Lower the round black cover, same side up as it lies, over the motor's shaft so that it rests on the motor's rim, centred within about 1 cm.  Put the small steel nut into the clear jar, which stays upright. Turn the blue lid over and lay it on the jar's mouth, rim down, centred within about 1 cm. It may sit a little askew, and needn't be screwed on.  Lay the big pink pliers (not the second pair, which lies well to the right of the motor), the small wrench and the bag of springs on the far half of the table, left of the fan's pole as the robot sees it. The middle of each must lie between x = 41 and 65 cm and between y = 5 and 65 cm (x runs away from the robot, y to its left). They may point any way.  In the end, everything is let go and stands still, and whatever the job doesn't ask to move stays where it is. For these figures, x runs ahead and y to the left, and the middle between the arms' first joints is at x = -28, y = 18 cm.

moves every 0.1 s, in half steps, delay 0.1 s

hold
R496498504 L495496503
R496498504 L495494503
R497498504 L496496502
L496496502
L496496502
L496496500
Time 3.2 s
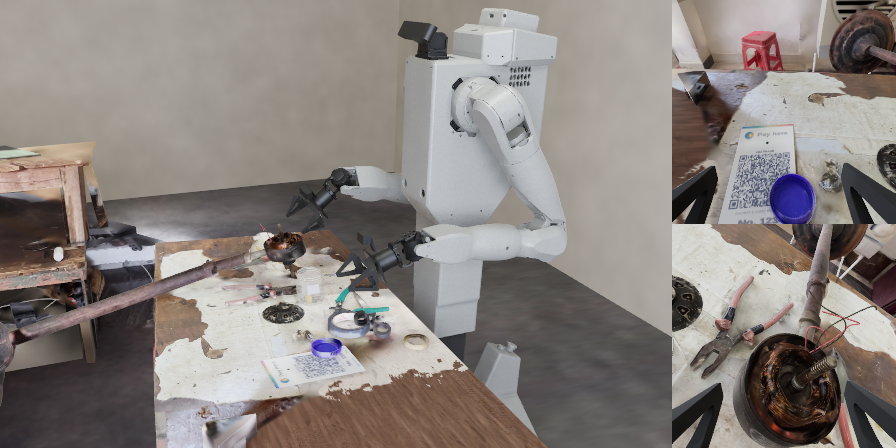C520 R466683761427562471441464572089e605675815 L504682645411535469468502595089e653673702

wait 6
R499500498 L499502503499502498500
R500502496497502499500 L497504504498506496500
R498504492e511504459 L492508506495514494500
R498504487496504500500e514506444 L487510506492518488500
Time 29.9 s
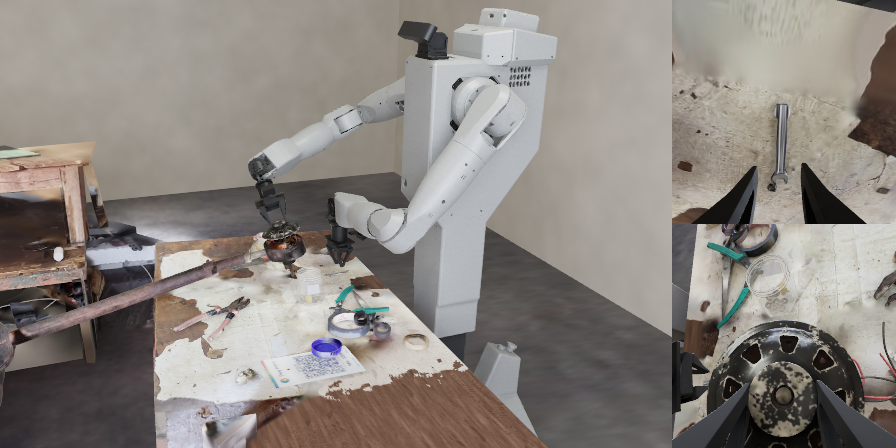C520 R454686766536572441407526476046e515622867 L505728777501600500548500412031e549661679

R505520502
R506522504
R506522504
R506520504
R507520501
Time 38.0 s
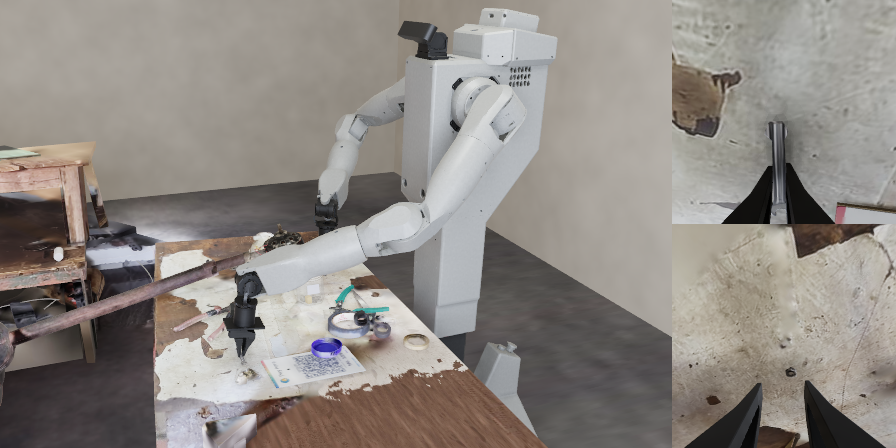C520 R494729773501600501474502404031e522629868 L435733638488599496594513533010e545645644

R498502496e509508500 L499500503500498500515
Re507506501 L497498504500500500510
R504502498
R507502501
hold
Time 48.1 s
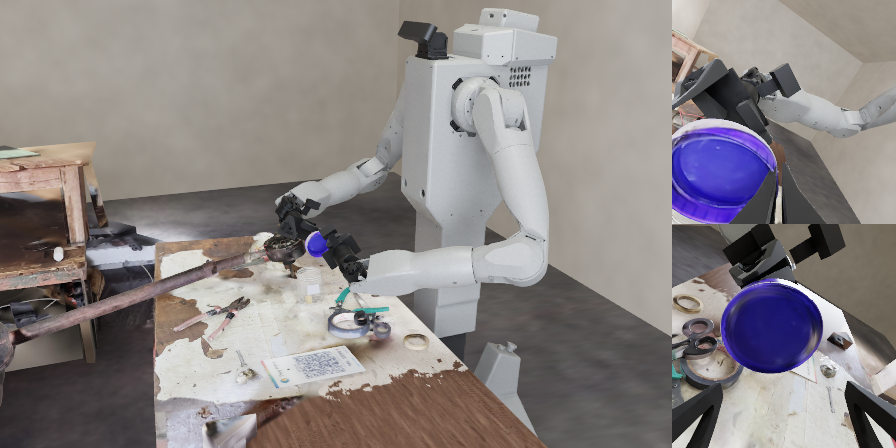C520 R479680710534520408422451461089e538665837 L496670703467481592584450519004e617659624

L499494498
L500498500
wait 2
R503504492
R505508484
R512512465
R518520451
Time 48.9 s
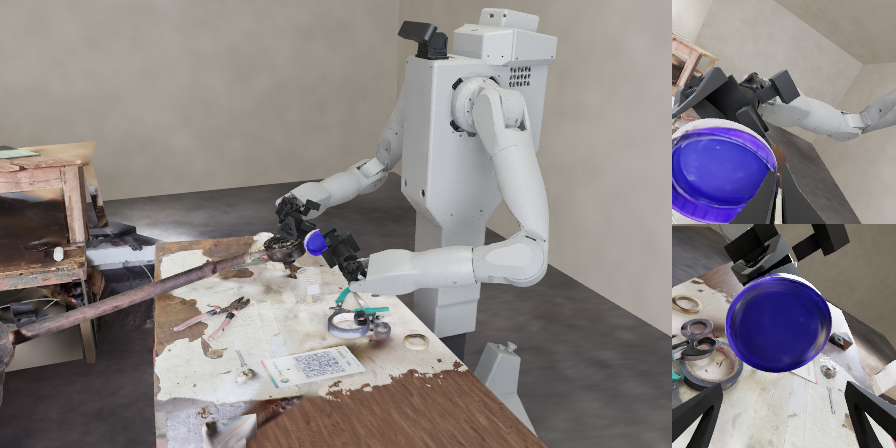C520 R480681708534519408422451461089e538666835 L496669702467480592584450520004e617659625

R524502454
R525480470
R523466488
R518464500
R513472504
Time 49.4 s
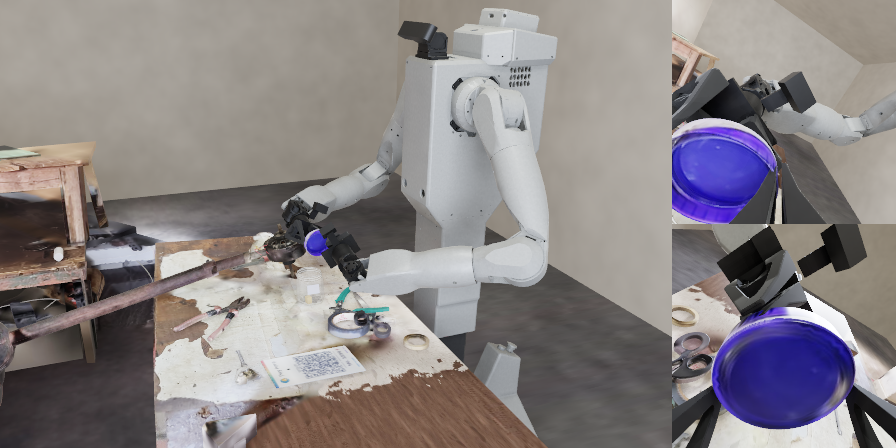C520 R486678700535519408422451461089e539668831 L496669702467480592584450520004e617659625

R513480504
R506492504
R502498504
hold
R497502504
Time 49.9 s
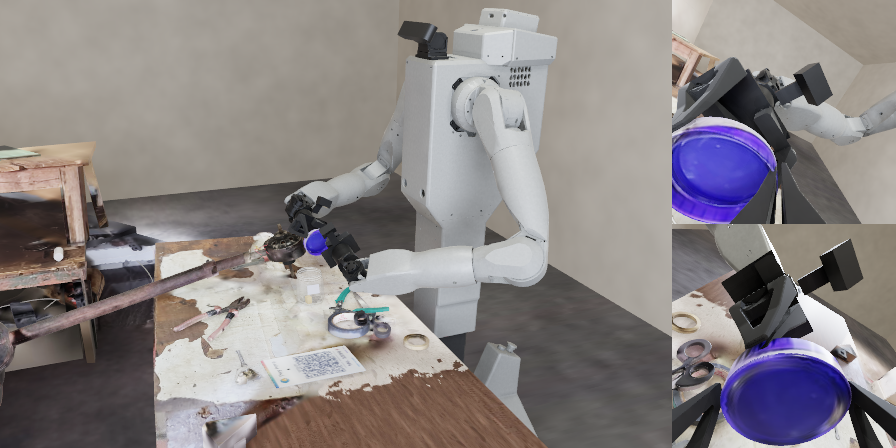C520 R489675700535519408422451460089e540668833 L496669702467480592584450520004e617659625

R497502504501502502495
R497502504501502502495
R499502503500502500490
R499500503500502500490
R499500503500500500490
R498500501500500500495
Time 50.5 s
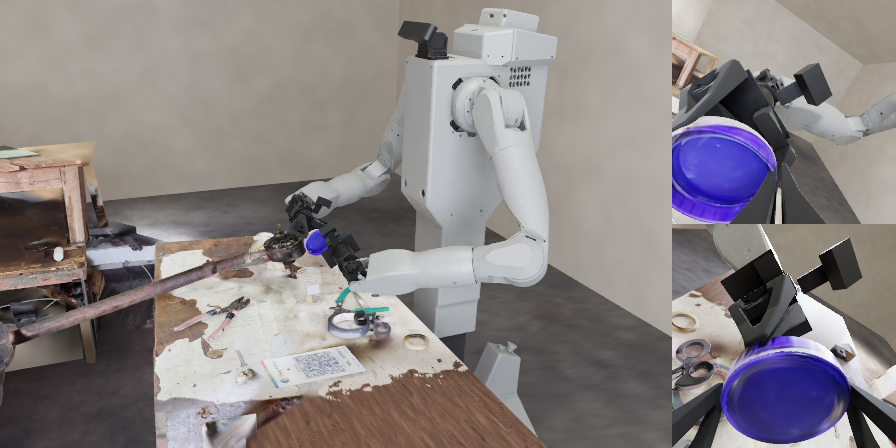C520 R489675700534519408422451461086e540668833 L496669703467480592584450519004e617659625

R498500501501500502495
R498500501501500502495 L500500500500500500522
R501500502500500500505 L500500500500500500522
L500500500500500500517
hold
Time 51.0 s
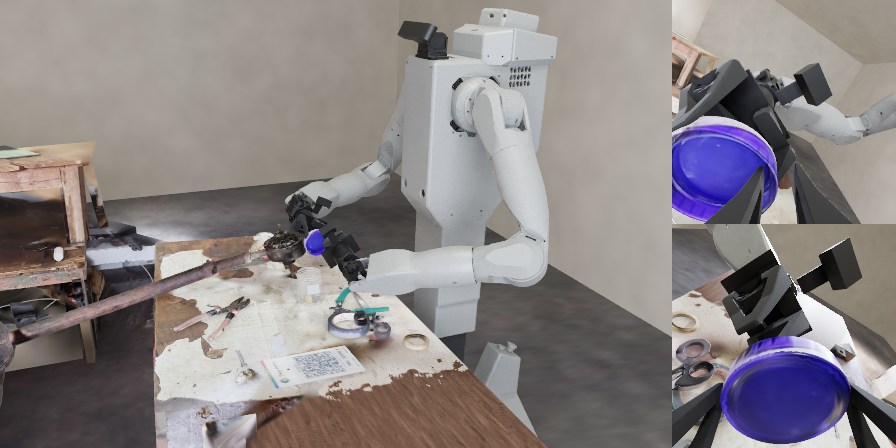C520 R489675700534519408422451461086e540668833 L496669703467480592584450519023e617659625

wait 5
L504502489
L509506478
R495498512 L518512446
R491496522 L528516421
R487504536515506504500 L538520389
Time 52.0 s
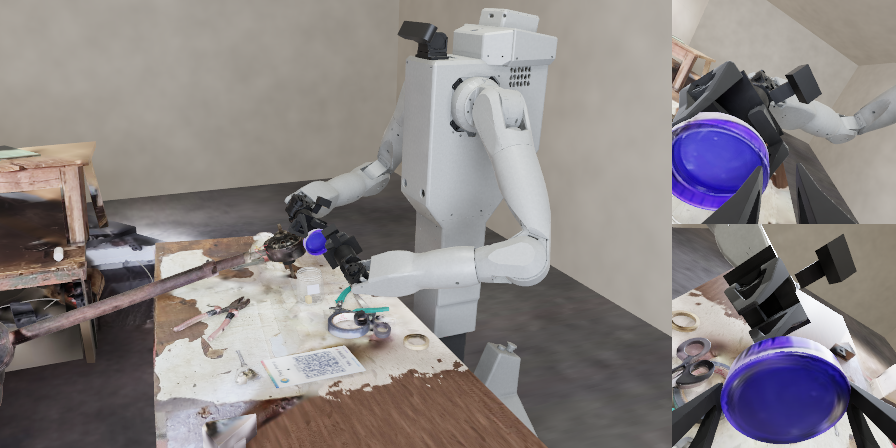C520 R488675701533519408422451462086e540667835 L498669698468478592585451518024e619657623

R488516544529508508500 L552516376
R492524542545512513500 L551512387
R490528538555516517500 L546510405e544462471
R492524533558516518500 L532506439e531478487
R492522529558516518500 L521506465
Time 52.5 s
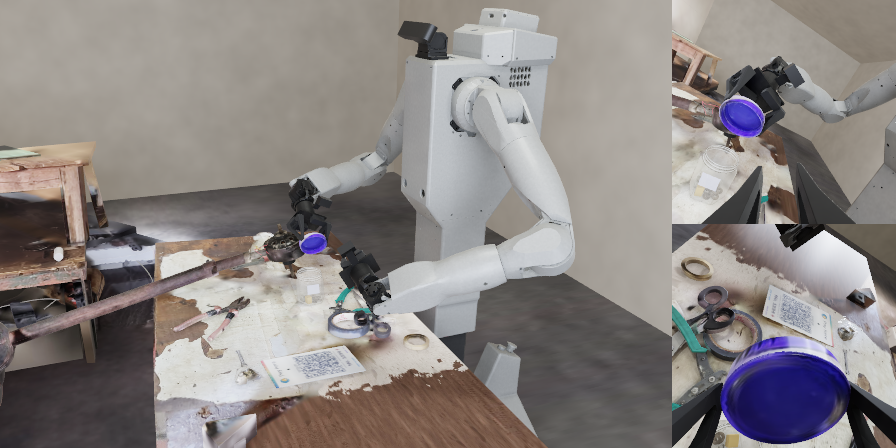C520 R485682712520554418421459454086e537661844 L509671671466480592585451520024e629647613

R488520529558516518500 L514506488
R488518526555516517500 L504502496
R487514522551514517500e452486480
R485510519544514516500
R487510513538512514500
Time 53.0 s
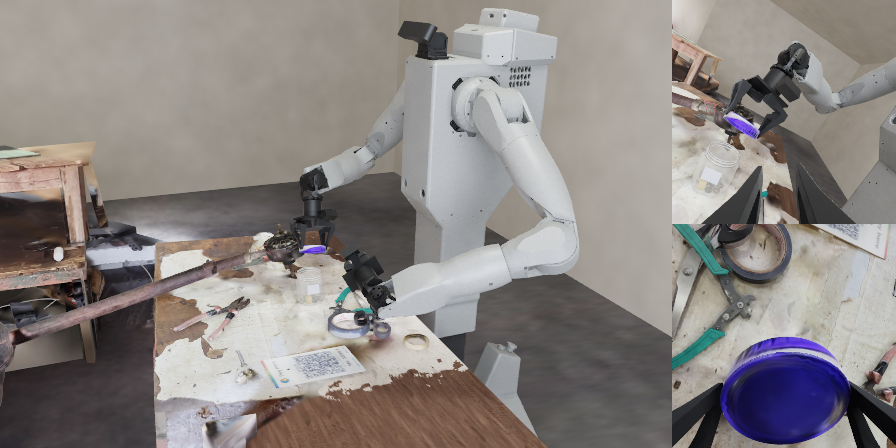C520 R483690720500589455419474448086e526655843 L510671668467480592584450520024e631646613

R491510509538510512500
R487508506535510512500
R482506505533510512500
R484524504525508510500e473500464
R487538502518506509500e494512470
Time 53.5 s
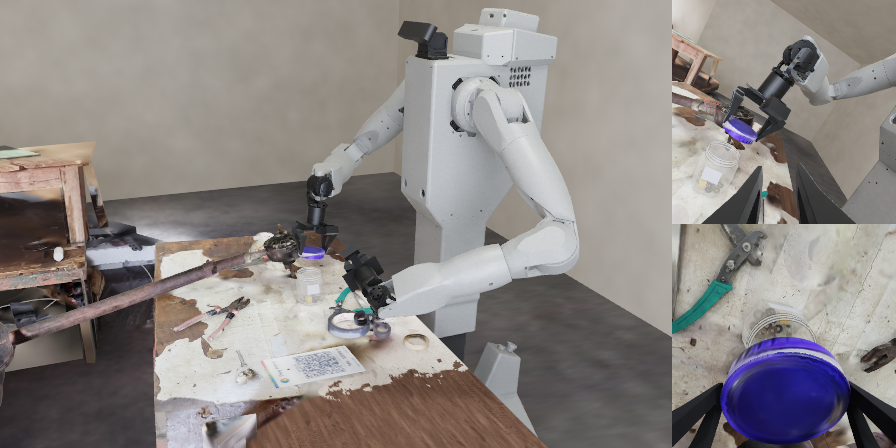C520 R482695725488599488416484448086e515652837 L510671668467480592584450520024e631646613

R497544499511504504500
R511540499
R506518495
R500506496
R500500496
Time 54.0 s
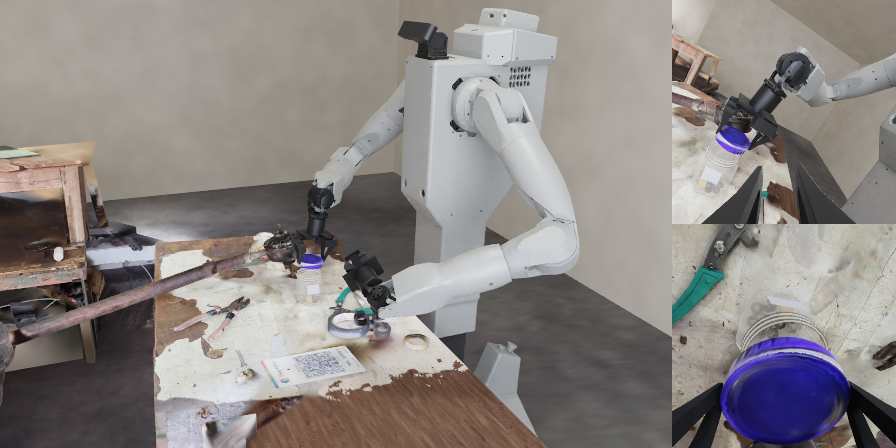C520 R481703726485599496415485449086e515654833 L510671668467480592584450520024e631646613

R500498496
R500500496
R500500496
R502500495
R502500495
R500500496
R502500495
R502500495
R500500496
R500500496
R502500495
R500500496
R502500495
R502500495
R500500496
R500500496
R500500496
R502500495
R502500495
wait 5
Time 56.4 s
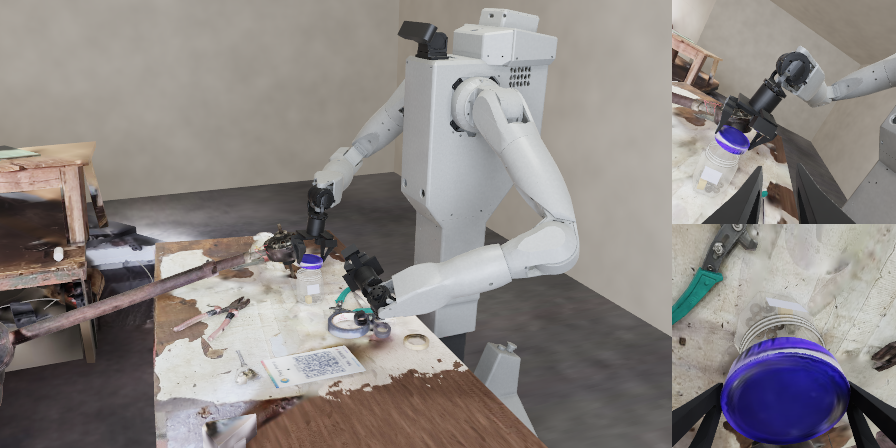C520 R481703725485599496415485449086e515654833 L510671668467480592584450520024e631646613

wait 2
R500504500
R499508498
R500512500
R502516499
R503514501e521518498
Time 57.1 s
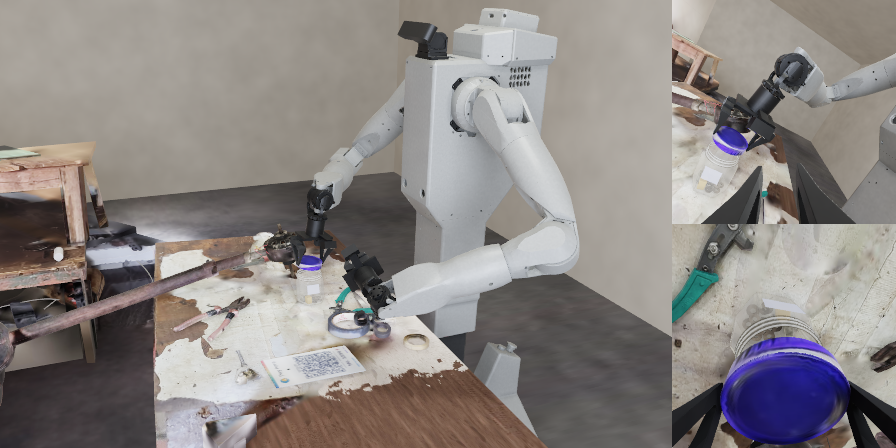C520 R480704725485599495415484449086e515654832 L510671668467480592584450520024e631646613

R503514501e525520496
R509518500
R508518503
R504516503
R501514502
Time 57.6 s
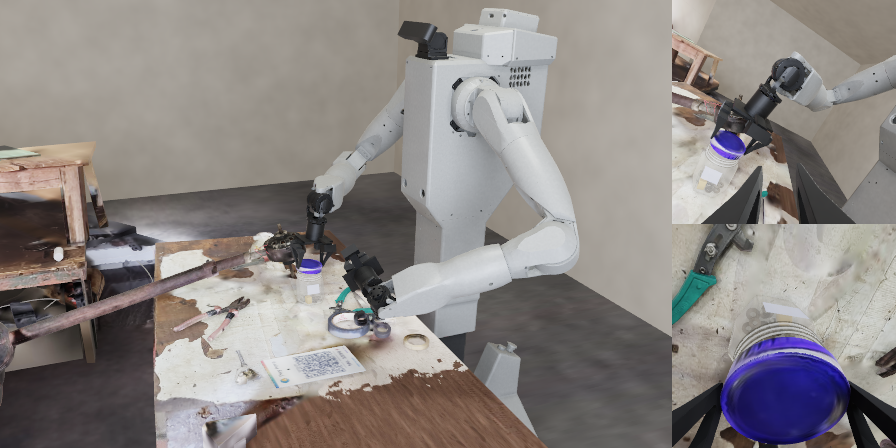C520 R480707725485599495415485449086e519658831 L510671668467480592584450520024e631646613

R502512499e521514496
R502514499e522518495
R506518499
R503514501
R498514501
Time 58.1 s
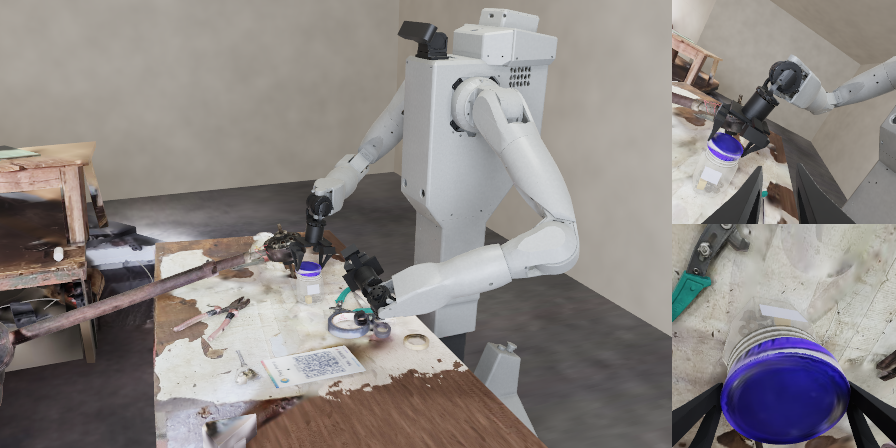C520 R480709724485599495415484449086e521659830 L510671668467480592584450520024e631646613

R500500500
hold
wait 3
R504498503497500499500
R507494505494498496500
R512498505494498496500
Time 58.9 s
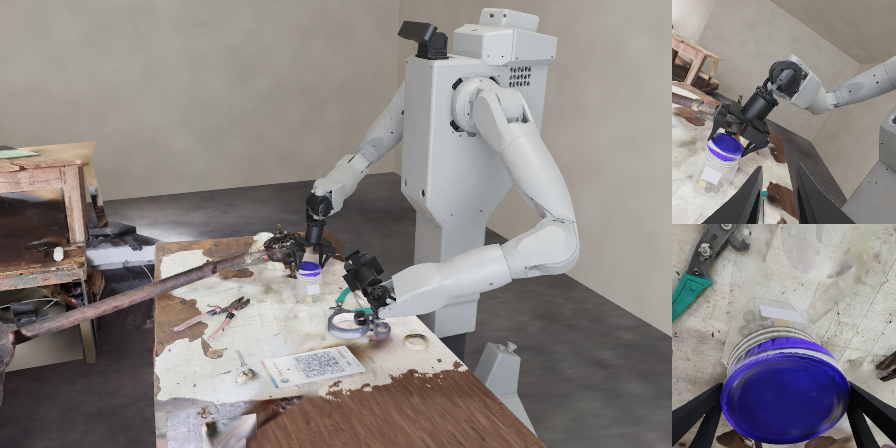C520 R480709724486599494415484449086e522660830 L510671668467480592584450520024e631646613

R513502509496498496500
R508504507
R505506506e521512503
R503506505e521514498
R505510502
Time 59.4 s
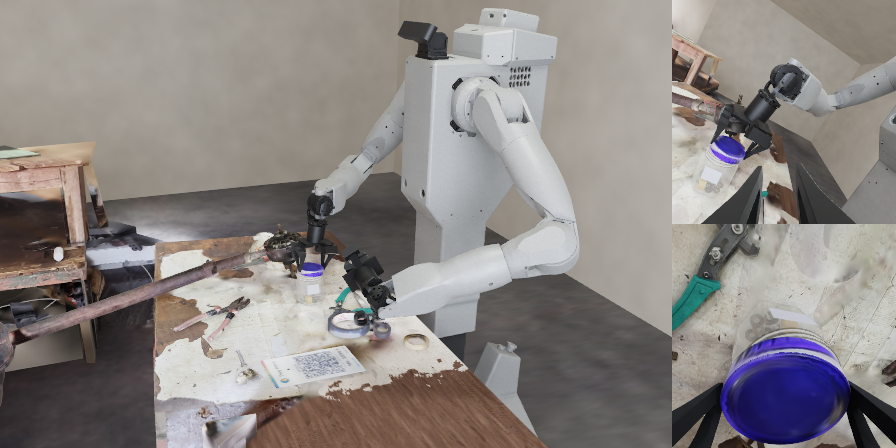C520 R481710726487599491415484449086e525661832 L510671668467480592584450520024e631646613

R504508496
R496506496
R491506496
R489508496
R490510498501500493500
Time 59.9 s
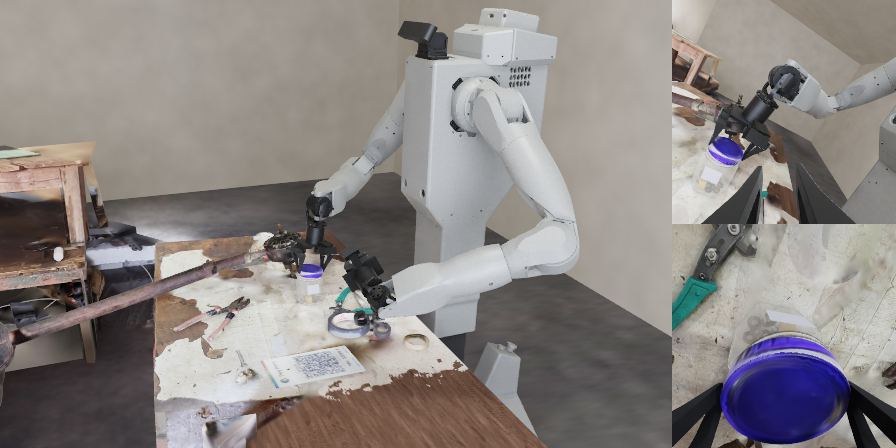C520 R481711725487599490416484449086e526662831 L510671668467480592584450520024e631646613

R493508499504502487500
R496508500505502484500
R496508502507500483500
R496506502505500488500
R498506501504500489500
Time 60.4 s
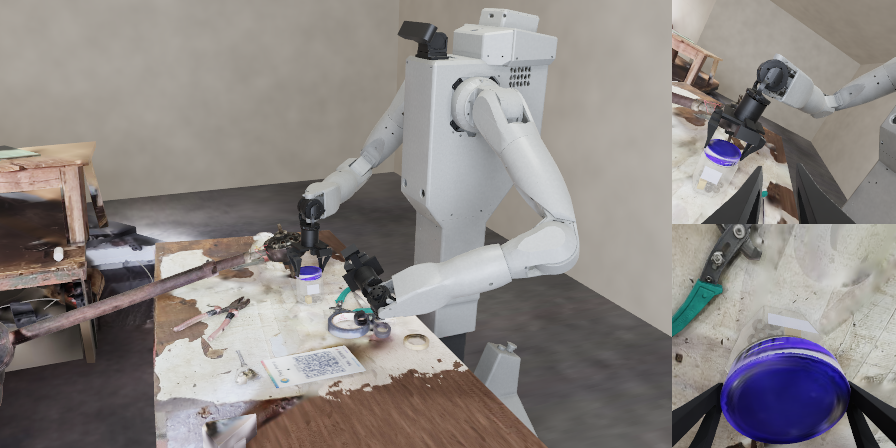C520 R480712724499600494414496449086e523662827 L510671668467480592584450520024e631646613

R501504502502500495500
R499504503
R501506502
R501504502
R501504502
R501504502
R501504502
R501504502
R501504502502500499514
R501504502502500499505
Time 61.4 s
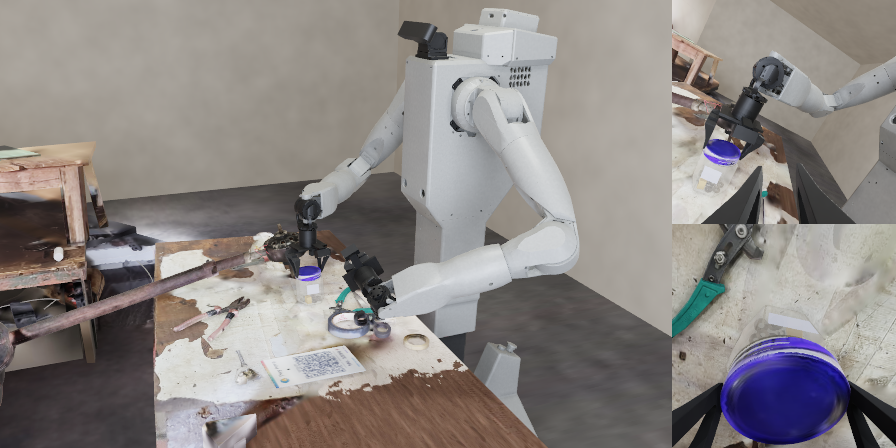C520 R480713724502600495414499449087e522662826 L510671668467480592584450520024e631646613

hold
R497494499
R497494499
R499496498
hold
R499496498
R504496491
R511494481
R518482469
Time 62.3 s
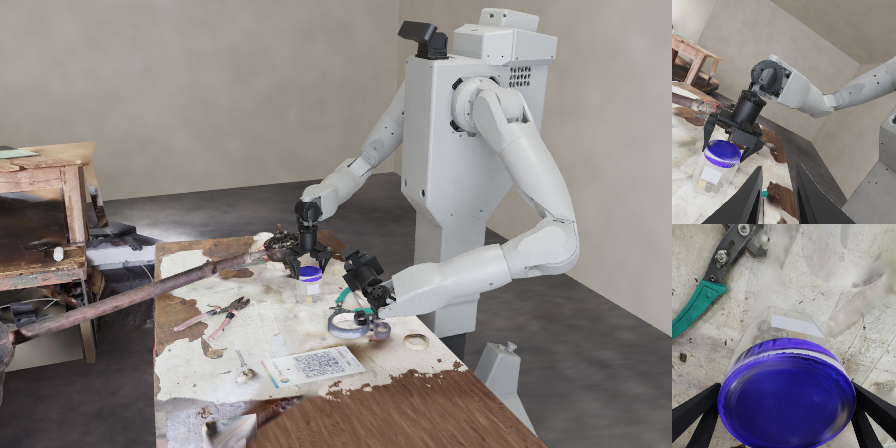C520 R480714724502600496414500449089e522662825 L510671668467480592584450520024e631646613

R525468456
R521428458e458478483
R515398463e441464489
R495394478
R480410492496500504500
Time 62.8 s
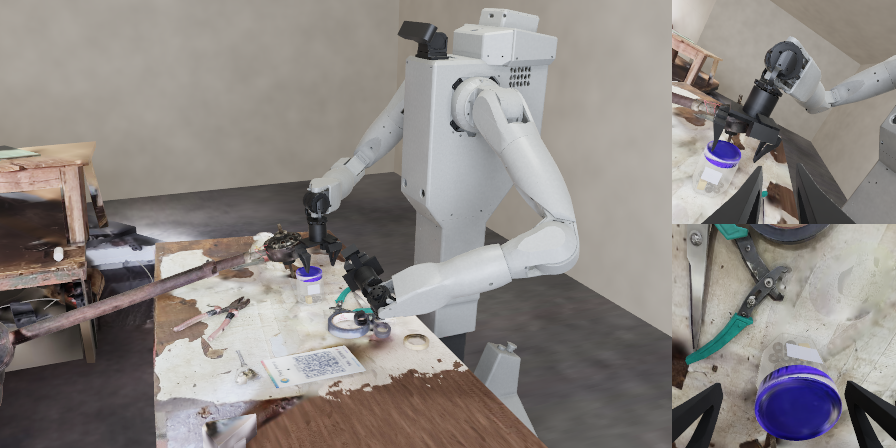C520 R488701715505600497415502448090e516659821 L510671668467480592584450520024e631646613

R491442500
R500464504e462462513
R504478503e463464512
R493480504
R485482501
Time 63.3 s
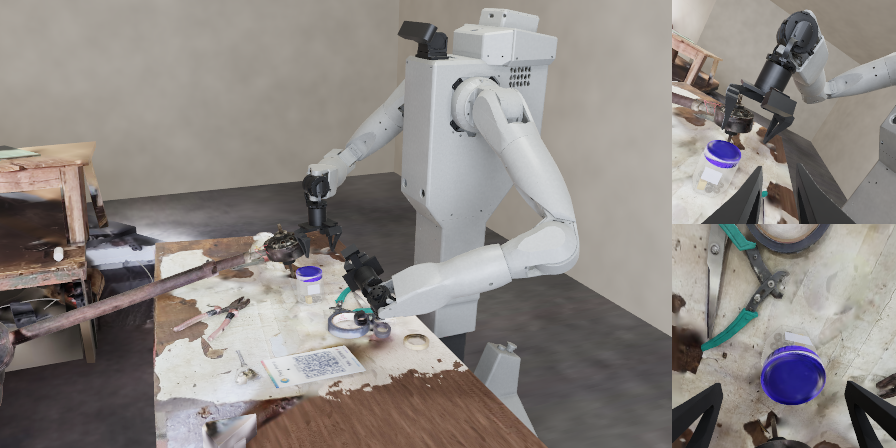C520 R488690715505600496415502447090e507653821 L510671668467480592584450520024e631646613

R494492501
hold
hold
hold
hold
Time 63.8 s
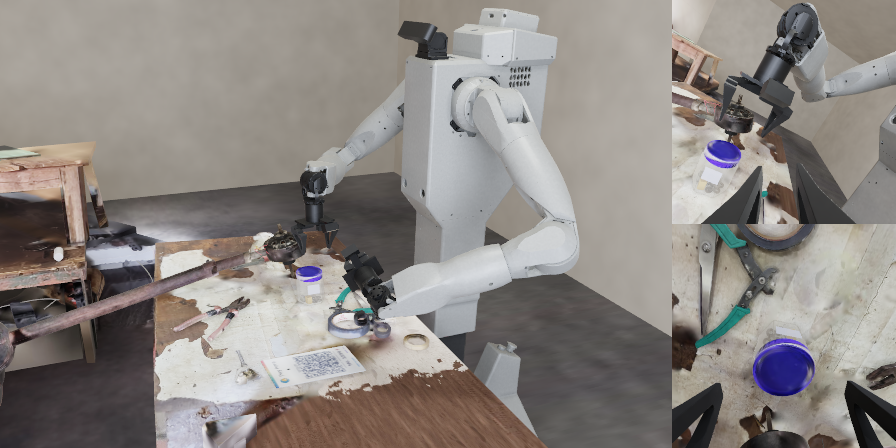C520 R486688715503600495415500448090e506652821 L510671668467480592584450520024e631646613

hold
hold
hold
hold
hold
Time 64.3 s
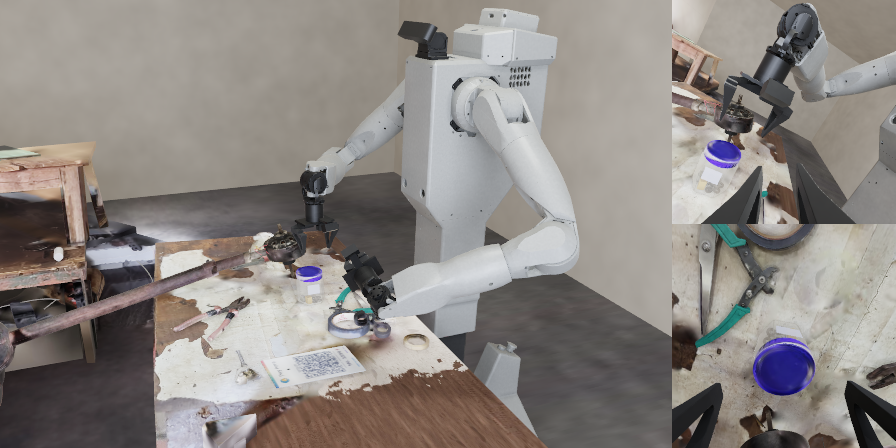C520 R486688715503600495414500448090e506651822 L510671668467480592584450520024e631646613

hold
hold
hold
hold
hold
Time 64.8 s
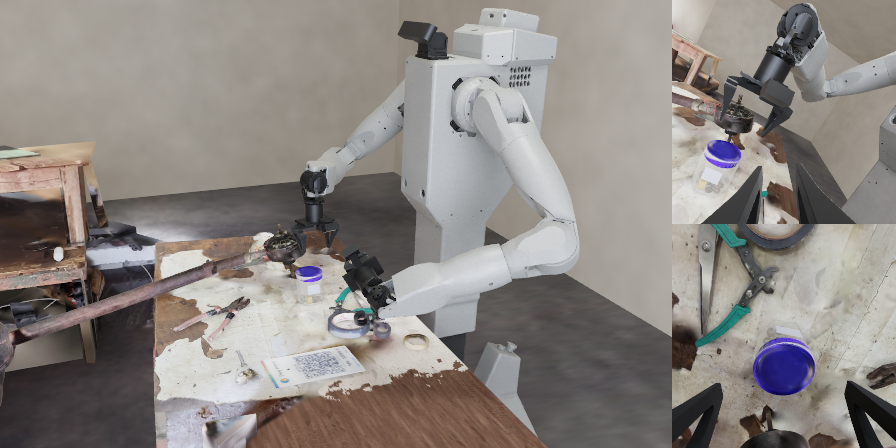C520 R486688715503600495414500448090e506651822 L510671668467480592584450520024e631646613

done
